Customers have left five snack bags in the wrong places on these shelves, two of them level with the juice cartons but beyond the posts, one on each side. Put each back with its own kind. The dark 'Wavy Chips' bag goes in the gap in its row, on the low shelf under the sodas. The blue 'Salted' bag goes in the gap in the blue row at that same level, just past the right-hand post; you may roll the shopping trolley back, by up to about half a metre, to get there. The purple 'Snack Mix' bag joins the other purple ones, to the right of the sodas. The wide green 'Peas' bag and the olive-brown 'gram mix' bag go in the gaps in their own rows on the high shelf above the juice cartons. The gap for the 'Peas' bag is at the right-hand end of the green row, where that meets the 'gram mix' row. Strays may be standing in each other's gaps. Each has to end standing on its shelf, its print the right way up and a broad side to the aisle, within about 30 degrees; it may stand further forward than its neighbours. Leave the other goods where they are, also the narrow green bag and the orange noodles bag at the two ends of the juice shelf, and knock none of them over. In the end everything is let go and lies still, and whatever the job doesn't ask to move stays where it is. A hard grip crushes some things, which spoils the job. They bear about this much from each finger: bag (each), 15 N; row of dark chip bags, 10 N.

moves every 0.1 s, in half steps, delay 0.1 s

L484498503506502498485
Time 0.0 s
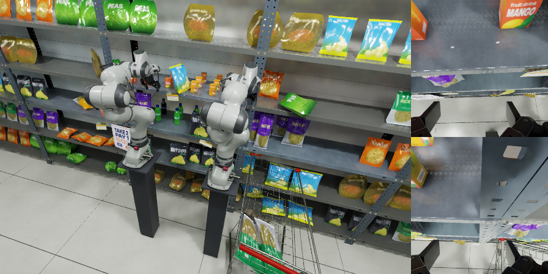C534 R580659602514586548597498475088e527613460 L407664645511590543595503470088e385615498

L468496504511504494485
L434494509520506489488
L415494511523508488500
L387488516533510485500
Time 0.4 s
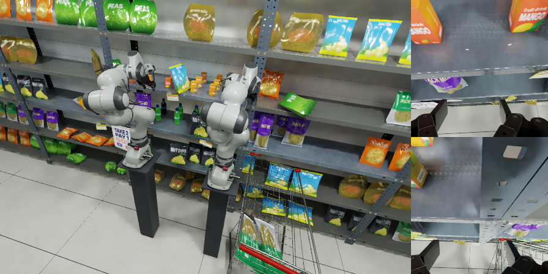C534 R580659602514586548597498475088e527613460 L398662647517584551595501468073e383619494

L375486518537510484500
L363482519541506483500
L364484521539504485500
L362478522539500485500
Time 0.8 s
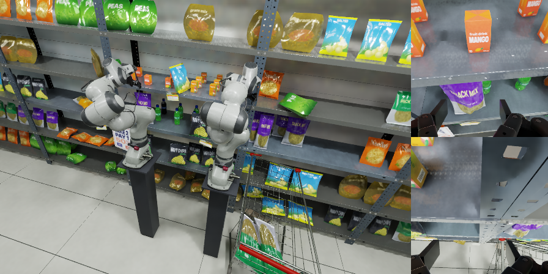C534 R580659602514586548597498475088e527613460 L372658650528565571593500463073e379629489

L364476521539498485500
L366472521539494485500
L366472521537490486500
L364470521538482488500
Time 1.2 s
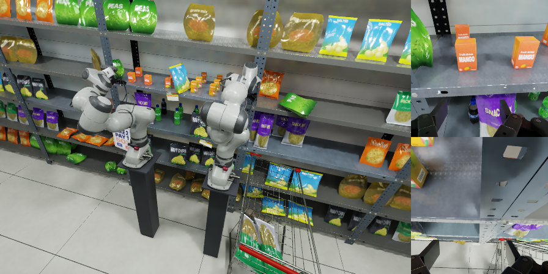C534 R580659602514586548597498475088e527613460 L343653654530539587595499467073e367638488

L364466521538476488500
L371466519536470486500
L377466517532468488500
L393468514526466489500
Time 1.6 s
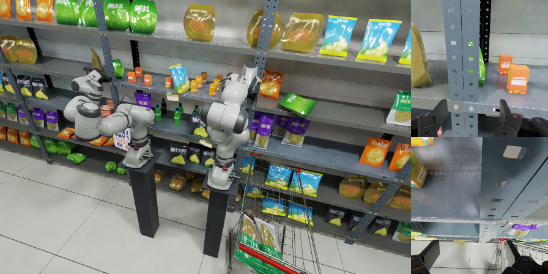C534 R580659602514586548597498475088e527613460 L314646658514513598599496486073e355649491

L410472515522468489500
L432478512518472490500
L444480508515474493500
L461486504509480495500
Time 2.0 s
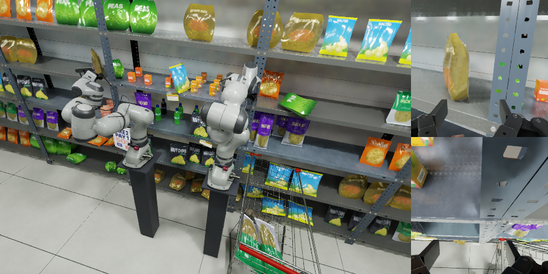C534 R580659602514586548597498475088e527613460 L297641660492498600599490507073e347653495

L472490503507486496500
L478494503503490497500
L478494503503490497500
L490498503501494497500
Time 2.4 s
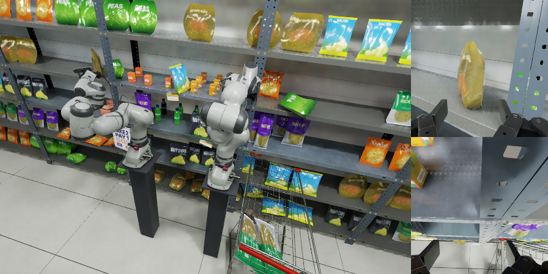C534 R580659602514586548597498475088e527613460 L291639660482493598598486517073e343653498

hold
hold
hold
hold
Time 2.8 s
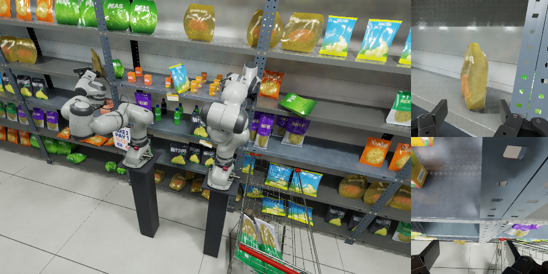C534 R580659602514586548597498475088e527613460 L290639661480493598597486518073e342652499

hold
hold
L495506518498504501515
L491512537495506504515
L482518561491510505512
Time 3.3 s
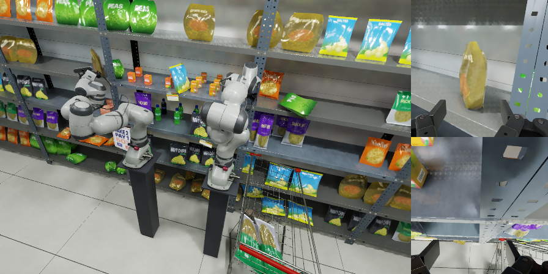C534 R580659602514586548597498475088e527613460 L290640662482494598598486517080e341652500

L481520571489512506500
L484516554491508505500
L483518550491508505500
L486524555489510506500
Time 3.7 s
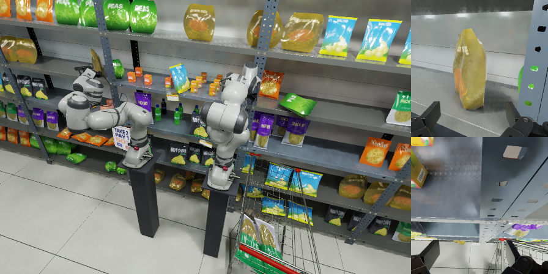C534 R580659602514586548597498475088e527613460 L287643674489500599599490511088e334648510

L484520554491510505500
L481516559491508505500
L486524561489510506500
L484520554491508505500
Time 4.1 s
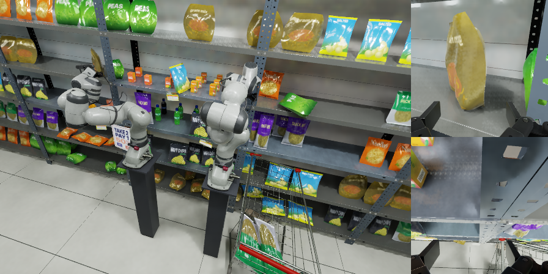C534 R580659602514586548597498475088e527613460 L285648685496507600600494504088e329645519

L483516558493510504500
L484524560491510505500
L483522552489508506500
L486514559493506504500
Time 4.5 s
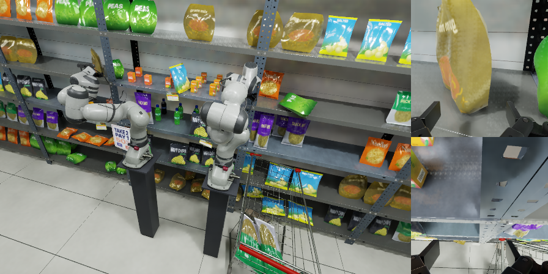C534 R580659602514586548597498475088e527613460 L282652696503513599600498498088e324643529

L493518563495506504500
L490518554
L493512551
L495508544498500501500
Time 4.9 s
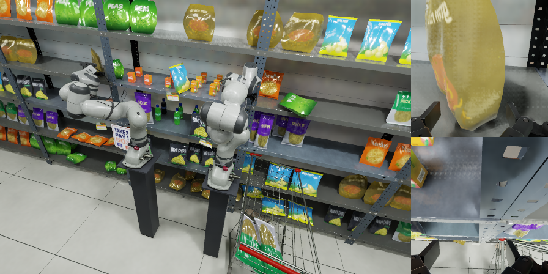C534 R580659602514586548597498475088e527613460 L281654708506517598600500494088e321642541

L495512544
L497510543
L488506521
L473506502
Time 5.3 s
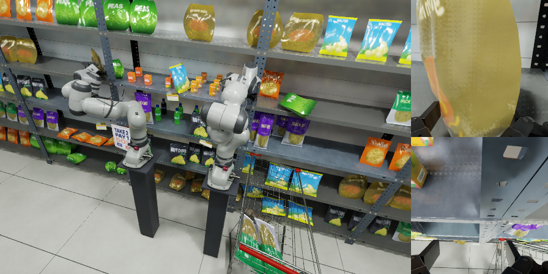C534 R580659602514586548597498475088e527613460 L281656716506517598600500494088e320642548

L463502491
L463502491
L463502491
L463504491
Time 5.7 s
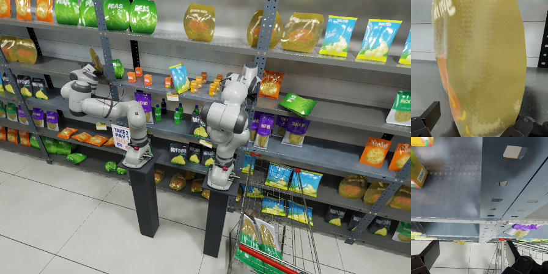C534 R580659602514586548597498475088e527613460 L273656714505518598600499495088e319644548

L462504493
L462504493
L461504498
L462504500
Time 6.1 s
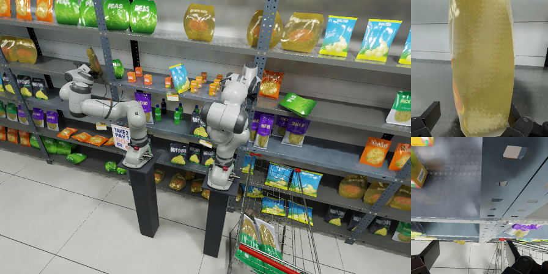C534 R580659602514586548597498475088e527613460 L266656712505518598600499495088e319646548

L469504502
L476504504
L478504503
L476506504
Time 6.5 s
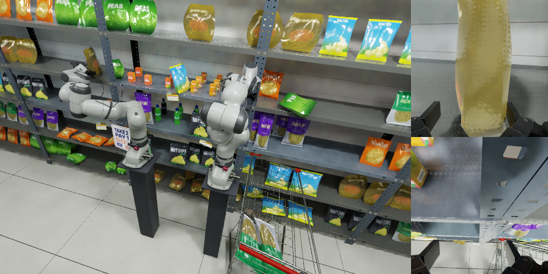C534 R580659602514586548597498475088e527613460 L260656712505518598600499495088e318647550

L486506502
L497506503
L501502485
L497500465
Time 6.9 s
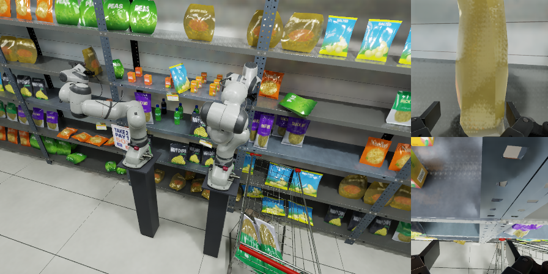C534 R580659602514586548597498475088e527613460 L258656711506518598600499494088e318648550

L499494439
L502494430502500499500
L512484439508494498500
L519478456513490494500
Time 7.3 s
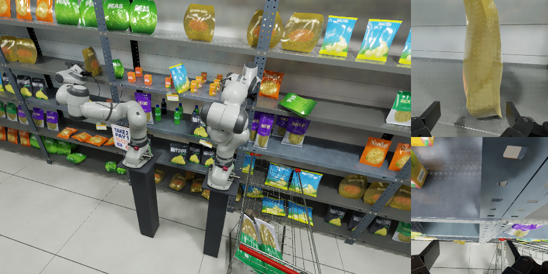C534 R580659602514586548597498475088e527613460 L257654700505517599600499496088e320648541

L531462467520482491500
L533452466523478488500
L533456466522480491500
L531466471516484493500
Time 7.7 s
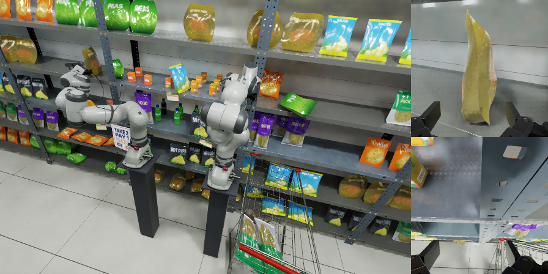C534 R580659602514586548597498475088e527613460 L262645692493503600599492508088e322651531

L517476480513488494500
L513482487511490494500
L509486489509494495500
L510488491508494498500
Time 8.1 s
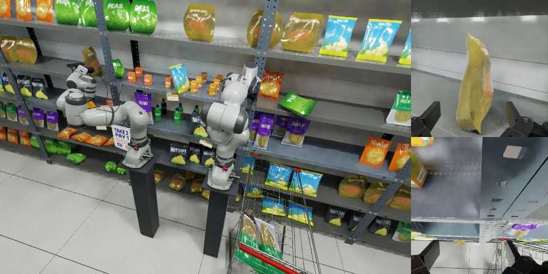C534 R580659602514586548597498475088e527613460 L265640688484495599598487515088e323652527

L506492494
L503498497
hold
hold
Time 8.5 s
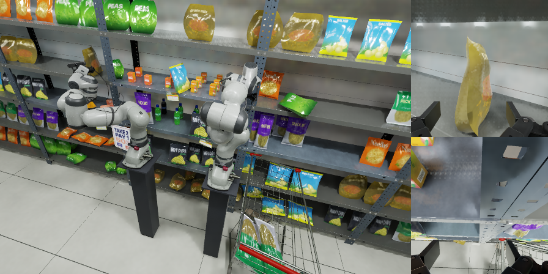C534 R580659602514586548597498475088e527613460 L267639687482493598598486517088e323653526

hold
hold
L499498517506496500500
L499496534511492503500
L495492561518486505500
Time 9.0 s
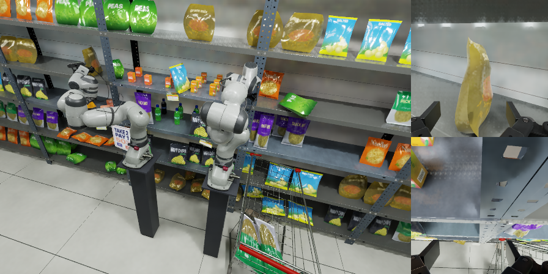C534 R580659602514586548597498475088e527613460 L267638688481491598597485518088e322655528

L490492573520482504500
L490492547511488503500
L489490537505494503500
L481486527
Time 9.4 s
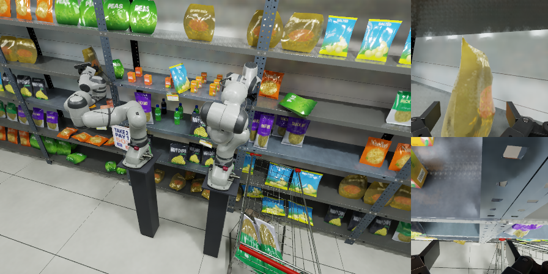C534 R580659602514586548597498475088e527613460 L266637701472480594596485525088e316665544

L485490537
L495494535
L493494523
L490494514
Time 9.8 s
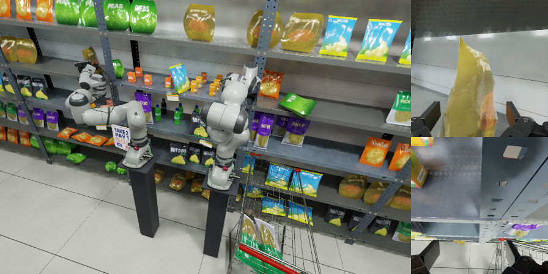C534 R580659602514586548597498475088e527613460 L264636707472480594596485525088e315664550

L491494518
L494494519
L495496516
L494496513
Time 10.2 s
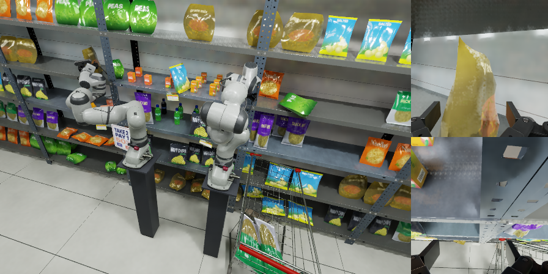C534 R580659602514586548597498475088e527613460 L262635710472480594596486525088e315663553

L496496514
L494494515
L497496509
L497498503
